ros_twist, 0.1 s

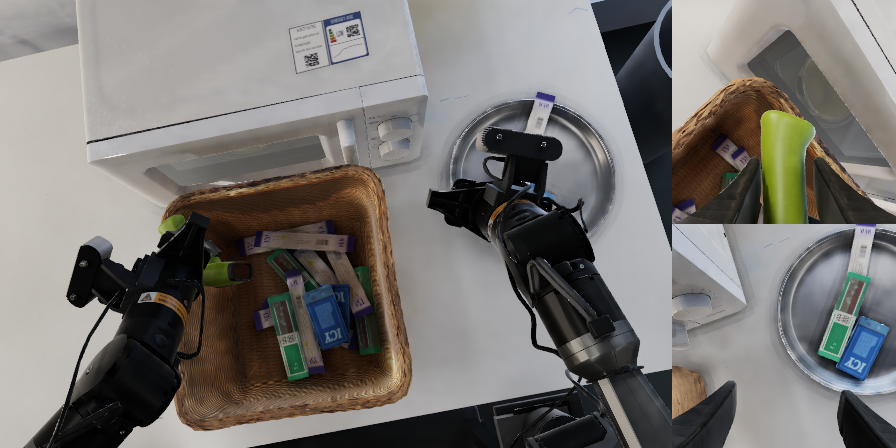R 306 -249 207, 42 -2 -91, -37 -92 -15, 63. L 309 116 256, 67 -3 -74, 57 -62 54, 31. Camera 158 -104 889, 22 6 -97, -16 -98 -10

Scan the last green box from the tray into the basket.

right_twist: {linear: {x: 0.059, y: -0.095, z: -0.088}, angular: {x: -0.01, y: 0.35, z: -0.29}}
right_gripper: {position: 0.064}
left_twist: {linear: {x: 0.000, y: 0.000, z: 0.000}, angular: {x: 0.00, y: 0.00, z: 0.00}}
left_gripper: {position: 0.000}
